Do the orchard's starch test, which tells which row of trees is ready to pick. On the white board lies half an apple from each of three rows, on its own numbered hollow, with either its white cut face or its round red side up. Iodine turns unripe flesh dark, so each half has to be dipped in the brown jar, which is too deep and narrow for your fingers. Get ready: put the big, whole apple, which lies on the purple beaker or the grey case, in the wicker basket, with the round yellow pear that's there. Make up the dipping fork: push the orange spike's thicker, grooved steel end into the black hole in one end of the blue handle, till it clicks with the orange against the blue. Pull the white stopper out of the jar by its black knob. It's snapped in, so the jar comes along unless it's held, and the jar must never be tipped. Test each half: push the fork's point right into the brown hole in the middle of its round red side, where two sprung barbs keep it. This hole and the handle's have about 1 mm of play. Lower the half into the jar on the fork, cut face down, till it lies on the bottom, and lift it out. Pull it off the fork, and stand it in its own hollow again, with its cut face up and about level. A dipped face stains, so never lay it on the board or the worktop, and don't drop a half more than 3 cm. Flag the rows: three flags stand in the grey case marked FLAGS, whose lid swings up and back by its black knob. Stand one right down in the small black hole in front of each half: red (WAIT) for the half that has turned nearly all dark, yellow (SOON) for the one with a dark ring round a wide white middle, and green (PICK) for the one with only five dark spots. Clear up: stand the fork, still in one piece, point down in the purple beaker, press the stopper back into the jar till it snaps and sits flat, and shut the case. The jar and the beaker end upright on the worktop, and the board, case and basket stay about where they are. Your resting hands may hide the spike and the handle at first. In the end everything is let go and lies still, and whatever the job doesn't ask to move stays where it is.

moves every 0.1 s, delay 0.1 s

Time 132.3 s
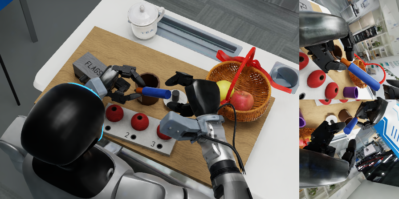C556 R510738417444563554490431571037e539730341 L492755431595524478470539413015e426759385

R501501499 L500498500
R502502499
R502502500
R502502500
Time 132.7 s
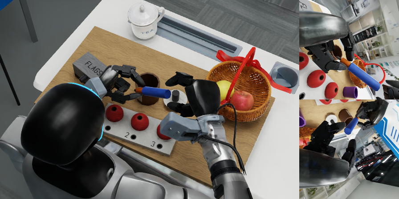C556 R510738417445563554490430571037e539730341 L492755431595523478470539413015e426759385

R501501499
hold
hold
hold
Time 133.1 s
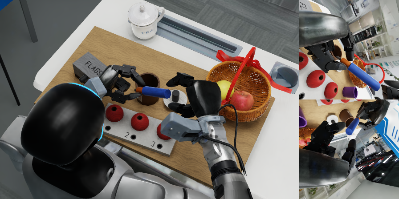C556 R510738416445564554490431572037e539730341 L492755431595523478470539413015e426759385

hold
hold
R495506504502501501506
R490512507503502502506
R487517511502502501506
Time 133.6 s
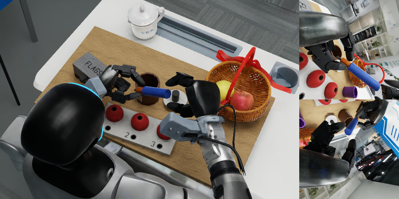C556 R509739417443561555492429570038e538732341 L492755431595523478470539413015e426759385

R488519513501502500506
R489517512500501499505
R490514511500501498505
R494508507500501498505
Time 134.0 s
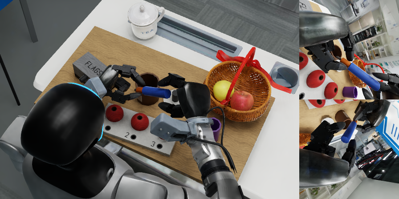C556 R504745421444560557495429570039e536737345 L492755431595523478470539413015e426759385

R497504504500500499505
R499501502500500499505
R498500501501499499505
R497500501501499499505
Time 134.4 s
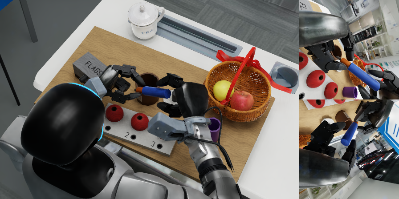C556 R504746422445560557495429570039e535738346 L492755431595523478470539413015e426759385

R498500501501499499505
R499500500500499499505
R499500500500499500505
R499500500500500500505
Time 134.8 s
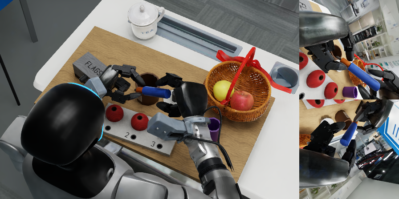C556 R504746422444560557494428570039e535738347 L492755431595523478470539413015e426759385

hold
hold
hold
hold
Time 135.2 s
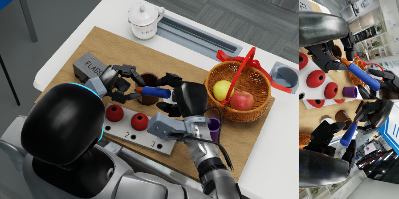C556 R504746422445560557494429570040e535738347 L492755431595523478470539413015e426759385

R499500500500500500460
R500500500500500500460
R500500500500500500471
R500500500500499500482
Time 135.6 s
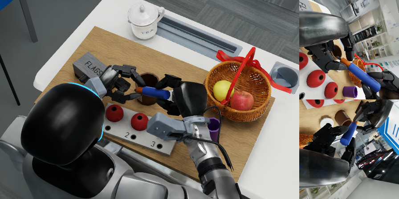C556 R504746422445560557494428570021e535738347 L492755431595523477470539413015e426759385

R500500500500500500482
R500500500500500500482
hold
hold
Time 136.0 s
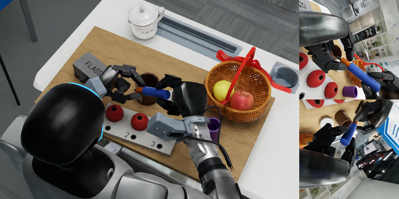C556 R504746422445560557494428570021e535738347 L492755431595523477470539413015e426759385

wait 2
L500500500500500500540
L500500500500500500540
L500500500500500500540
L500500500500501500540
L492499502500501500533
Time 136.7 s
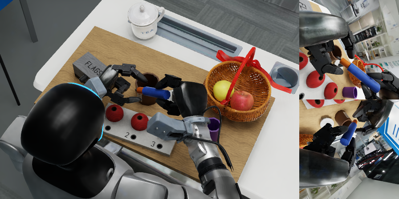C556 R504746422445560557494429570021e535738347 L492755431595523478470539413043e426759385

L483497504500500500523
R502500498494498492490 L473502500499505505515
R504501496488496483490 L468506494499510509511
R507502494482494475490 L473513488499514513508
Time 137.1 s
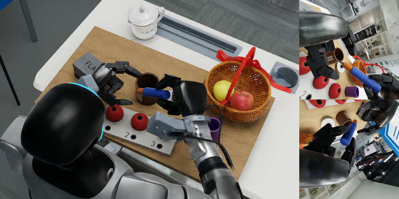C556 R504746422448566554489432572021e536736347 L486755431593526474466538414063e422758385

R508504492479494471490 L481516485499515513507
R509505492477495469490 L490511489499510509506
R510505492477495469490 L495506495499504504505
R511506492478496471490 L497504498499501502505
